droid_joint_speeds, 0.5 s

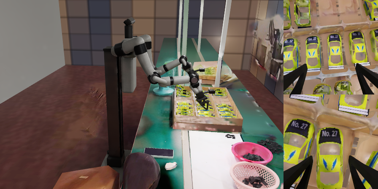R joints -18 -2 -12 -77 6 67 -1, 621 -93 89, 42 10 -90, 25 -97 1, 65. L joints -3 1 -3 -118 3 87 1, 577 161 184, 54 -5 -84, -8 -100 0, 89. Torso joints 676. Base. Camera 406 -1938 843, -13 93 -34, 99 14 0

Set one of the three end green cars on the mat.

[0.00, -0.02, 0.00, 0.11, -0.03, -0.11, -0.02, 0.26, 0.00, 0.00, 0.00, 0.00, 0.00, 0.00, 0.00, 0.01, 0.000, 0.000, 0.000, 0.000]
